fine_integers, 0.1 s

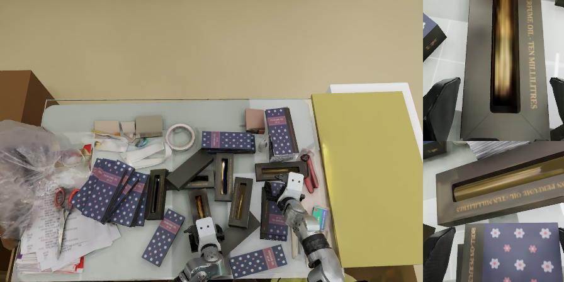R 367 -224 35, 69 7 -72, -15 -96 -23, 81. L 240 17 16, 65 11 -75, 17 -99 0, 69. Camera 77 8 1117, 38 -2 -92, -2 -100 1
36726,-22408,3522,-27585,3347,-10840,8094,24049,1663,1628,-28704,-2407,-10884,6927

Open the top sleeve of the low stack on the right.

36563,-22127,2632,-27641,3202,-10737,8122,24011,1793,1502,-28718,-2276,-10854,6904
